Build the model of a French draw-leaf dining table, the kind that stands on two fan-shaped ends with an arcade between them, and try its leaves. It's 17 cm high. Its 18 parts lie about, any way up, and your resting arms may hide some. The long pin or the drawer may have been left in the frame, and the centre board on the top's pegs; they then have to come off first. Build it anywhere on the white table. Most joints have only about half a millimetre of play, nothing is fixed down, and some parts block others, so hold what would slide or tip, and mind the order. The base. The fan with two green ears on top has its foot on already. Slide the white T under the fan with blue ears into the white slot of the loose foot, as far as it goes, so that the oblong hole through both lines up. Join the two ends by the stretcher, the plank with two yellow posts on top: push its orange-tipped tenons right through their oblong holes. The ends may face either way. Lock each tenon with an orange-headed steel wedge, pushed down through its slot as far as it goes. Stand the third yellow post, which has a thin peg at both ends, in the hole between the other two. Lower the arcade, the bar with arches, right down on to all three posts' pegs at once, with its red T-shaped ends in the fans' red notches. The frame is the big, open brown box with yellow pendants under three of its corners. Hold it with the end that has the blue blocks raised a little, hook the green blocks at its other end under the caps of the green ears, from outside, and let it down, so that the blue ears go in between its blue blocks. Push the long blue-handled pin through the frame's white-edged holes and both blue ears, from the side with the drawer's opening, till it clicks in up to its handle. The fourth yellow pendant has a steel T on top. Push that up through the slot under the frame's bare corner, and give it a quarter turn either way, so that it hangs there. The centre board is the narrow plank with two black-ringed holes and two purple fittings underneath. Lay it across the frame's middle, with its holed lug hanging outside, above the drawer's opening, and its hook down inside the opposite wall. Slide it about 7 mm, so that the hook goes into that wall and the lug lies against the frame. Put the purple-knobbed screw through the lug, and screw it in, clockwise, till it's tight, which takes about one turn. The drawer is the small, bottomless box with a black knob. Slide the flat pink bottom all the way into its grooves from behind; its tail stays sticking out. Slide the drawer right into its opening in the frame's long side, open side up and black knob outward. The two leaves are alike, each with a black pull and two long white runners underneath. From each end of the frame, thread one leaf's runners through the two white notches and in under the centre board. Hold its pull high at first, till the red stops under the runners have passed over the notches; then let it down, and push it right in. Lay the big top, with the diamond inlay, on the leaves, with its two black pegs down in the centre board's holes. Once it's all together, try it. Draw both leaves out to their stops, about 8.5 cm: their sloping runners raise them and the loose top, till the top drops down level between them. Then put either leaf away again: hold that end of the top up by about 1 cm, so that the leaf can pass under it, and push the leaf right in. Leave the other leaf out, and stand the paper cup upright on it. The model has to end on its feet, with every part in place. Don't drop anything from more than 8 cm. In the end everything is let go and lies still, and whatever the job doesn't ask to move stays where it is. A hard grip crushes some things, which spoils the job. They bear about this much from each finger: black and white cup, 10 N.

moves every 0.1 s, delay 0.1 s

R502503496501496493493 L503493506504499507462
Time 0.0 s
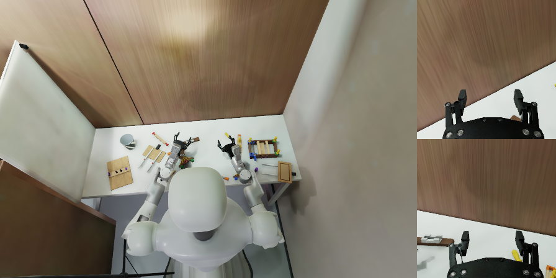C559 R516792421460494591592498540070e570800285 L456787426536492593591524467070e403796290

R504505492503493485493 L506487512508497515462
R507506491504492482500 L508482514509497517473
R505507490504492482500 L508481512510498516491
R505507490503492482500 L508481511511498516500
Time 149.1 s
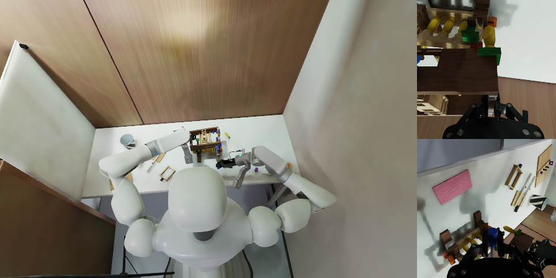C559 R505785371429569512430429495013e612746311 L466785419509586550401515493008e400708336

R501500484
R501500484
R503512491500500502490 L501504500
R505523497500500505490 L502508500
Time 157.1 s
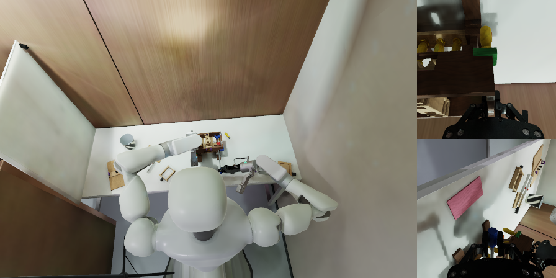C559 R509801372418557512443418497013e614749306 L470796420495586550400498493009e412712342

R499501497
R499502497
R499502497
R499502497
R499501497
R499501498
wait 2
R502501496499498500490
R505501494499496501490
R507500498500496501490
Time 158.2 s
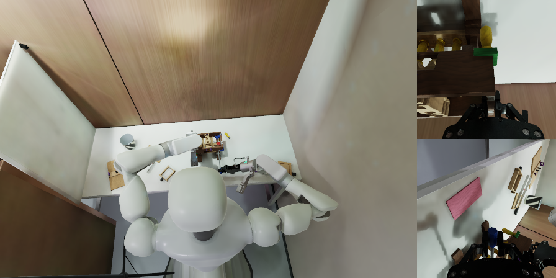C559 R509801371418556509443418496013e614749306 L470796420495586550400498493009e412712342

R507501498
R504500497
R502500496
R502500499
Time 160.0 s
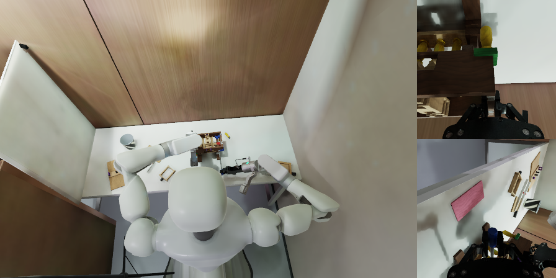C559 R511802370418556507444418495013e614748305 L470796420495586550400498493009e412712342

R498499505
R498499506
R499499506
R499499506
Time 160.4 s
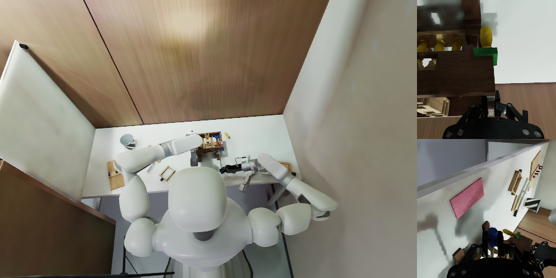C559 R511802371417556507444418495013e613749306 L470796420495586550400498493009e412712342

R499500508
R499501505
hold
hold
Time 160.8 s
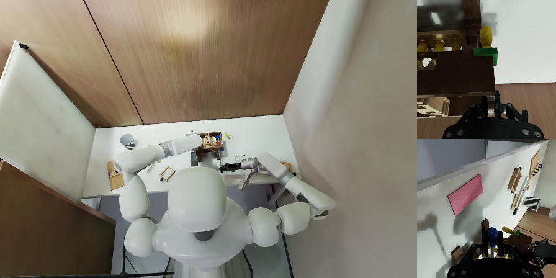C559 R510801374417556507444417495013e613750308 L470796420495586550400498493009e412712342

hold
R500500502
R500500504
R500500505
R500500505
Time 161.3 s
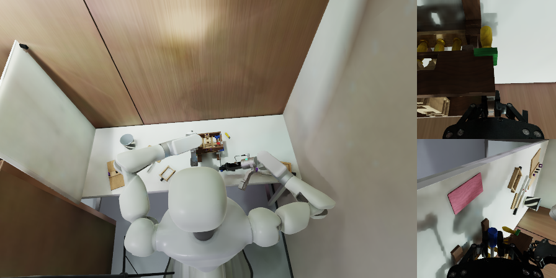C559 R510801375417556507444417494013e612751309 L470796420495586550400498493009e412712342

R499500511
R499500517
R499500519
R499499519
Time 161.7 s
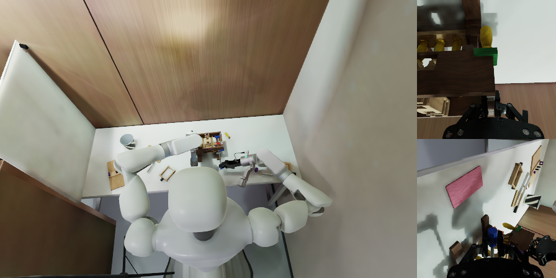C559 R510801378417556507444418495013e610752311 L470796420495586550400498493009e412712342

R498499518
R498500516
R499500512
R499500507
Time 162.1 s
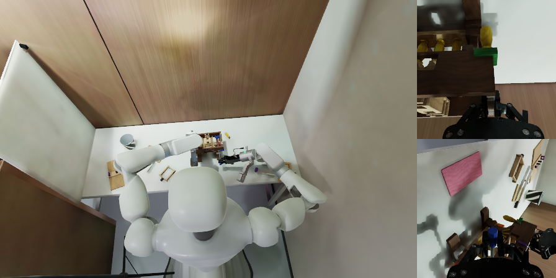C559 R509801386417556507444418495013e607754316 L470796420495586550400498493009e412712342

R499500506
R499500506
R499500507e498495507
R499500507e498494507
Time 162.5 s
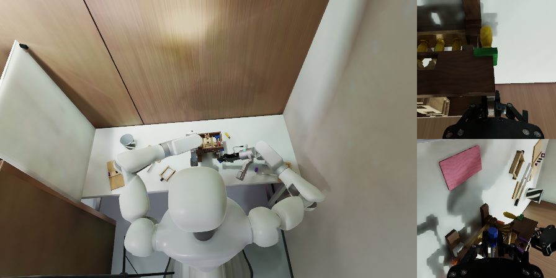C559 R509801389417556507444417495013e605755319 L470796420495586550400498493009e412712342

R499500507
R499500504
hold
hold
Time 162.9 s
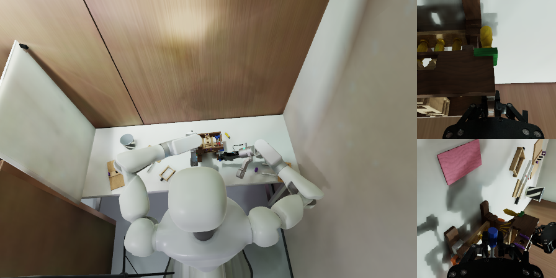C559 R508801391417556507444418495013e605754321 L470796420495586550400498493009e412712342

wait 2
R499500503
R499500506
R499500507
R499500507
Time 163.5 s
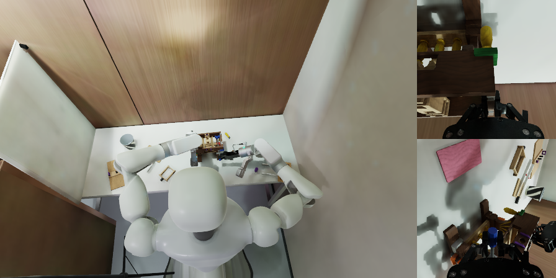C559 R508801393417556507444418495013e604754322 L470796420495586550400498493009e412712342

R499500508
R499500510
R499500513
R499500512e495494510
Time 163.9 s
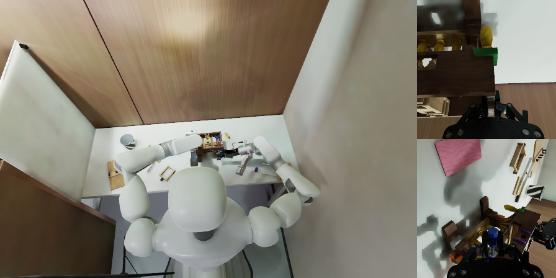C559 R508801396417556506444418494013e602754324 L470796420495586550400498493009e412712342

R499500508e497492508
R499500507
R499500506
R499500507
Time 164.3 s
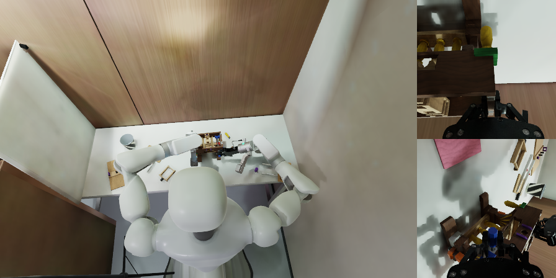C559 R508801399417556506444418494013e600753327 L470796420495586550400498493009e412712342

R499500507
R499500507
R499500507
R499500505e498494505
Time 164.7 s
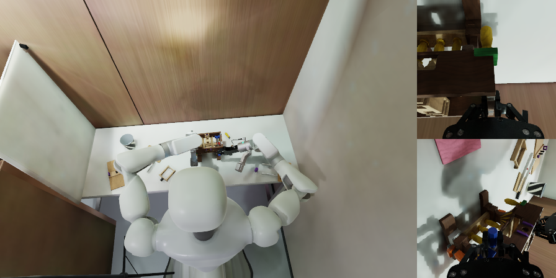C559 R507801400417556506444418494013e599753328 L470796420495586550400498493009e412712342

R499500503e499493504
R500500502
R500500502
R499500502
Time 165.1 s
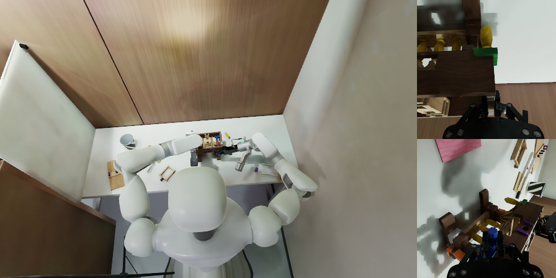C559 R507801401417556506444418494013e599751329 L470796420495586550400498493009e412712342

R499500502
R500500502
R500500502
R499500502
R499500502
R500500502
R500500502
R499500502
R500500501
R500500500
R500500500500500500516
R500500501500500500516
R499500501500500500513
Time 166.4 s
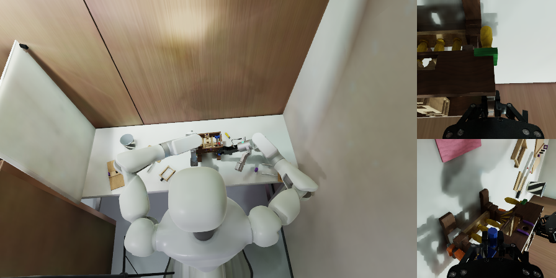C559 R507801401418556506443418494020e599751329 L470796420495586550400498493009e412712342

hold
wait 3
R502499500
R503498499
R516490498
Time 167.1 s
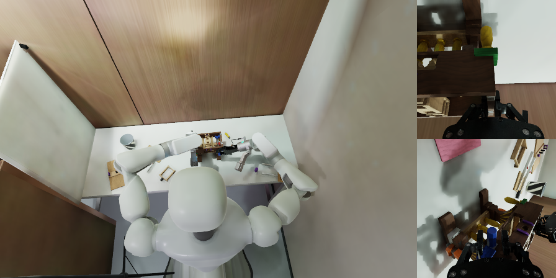C559 R507801401418556506443418494028e599750329 L470796420495586550400498493009e412712342

R527482497e513484491
R520486500e509486494
R506495500
hold
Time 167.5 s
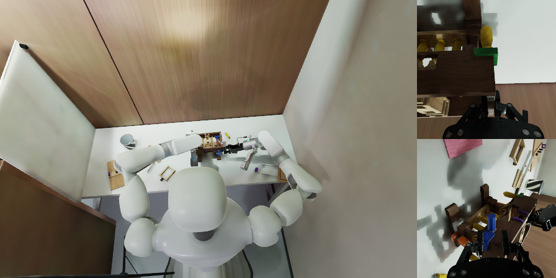C559 R514797401418556507443418494028e602747327 L470796420495586550400498493009e412712342

hold
hold
R513491503501500498500
R527481506503500495500
R525486520507502489500
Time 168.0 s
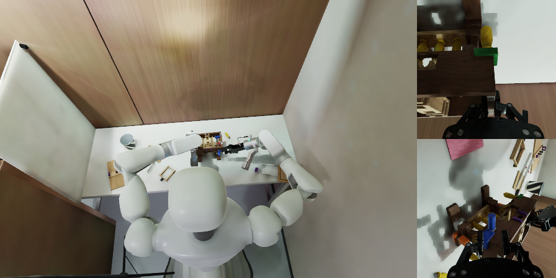C559 R516796400418557506443418494028e603746327 L470796420495586550400498493009e412712342

R513495530510502485500
R506508531511500484500
R507516530512499485500
R503511518507499491500e494494509
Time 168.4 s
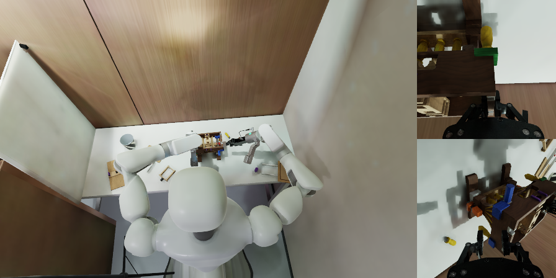C559 R524795413433572518426435483028e601742330 L470796420495586550400498493009e412712342

R502512517507499492500e493493509
R507517526510499487500
R504513517506499491500
R502510518508498492500
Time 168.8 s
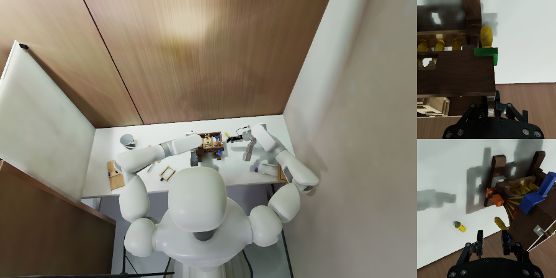C559 R525800421443578526418449474028e597741334 L470796420495586550400499493009e412712342

R506513526512497487500
R503513528512496486500e486494514
R502510528512495487500e486493514
R502513528513494486500
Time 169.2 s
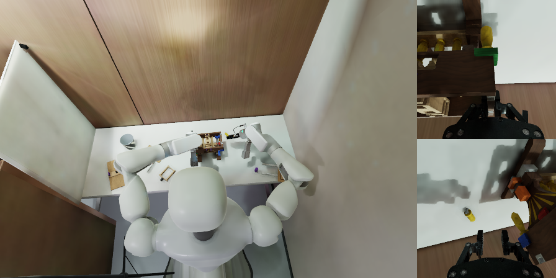C559 R526805432455581537413468463028e592740338 L470796420495586550400499493009e412712342

R500517524512495488500
R499514514507496492500
R500515509504497494500
R500514511505497495500
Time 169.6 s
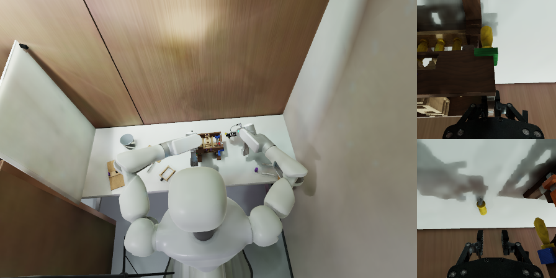C559 R526810440463581546412486454028e588740342 L470796420495586550400499493009e412712342

R499515508504497495500
R499513506503498496500
R498510504502499497500
R499509503502499497500
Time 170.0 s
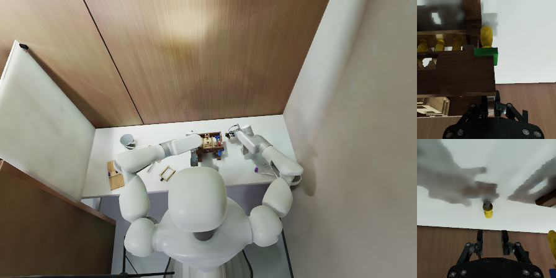C559 R526814444467579551413495450028e584742344 L470796420495586550400499493009e412712342

R500508504502499497500
R501509504502499498500
R500508503502498498500
R500508502
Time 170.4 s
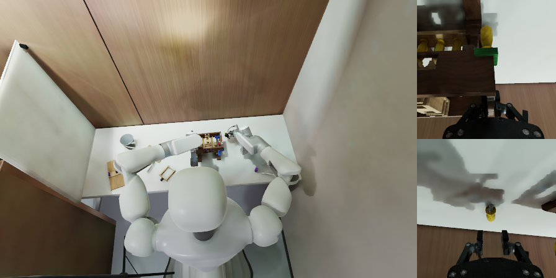C559 R525817446468579553414500449028e583743344 L470796420495586550400499493009e412712342

R499505501
R500503500
R500502499
R500502499
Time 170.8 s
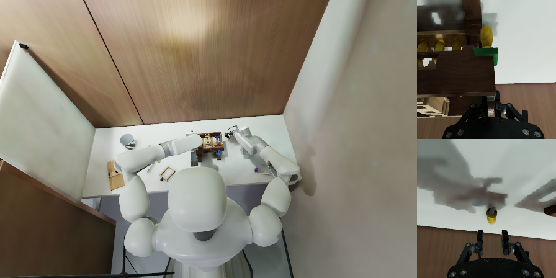C559 R525818447468579553414501448028e582743345 L470796420495586550400499493009e412712342

R500502499
R500502499
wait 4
R497510507502499498500
R494519513503499497500
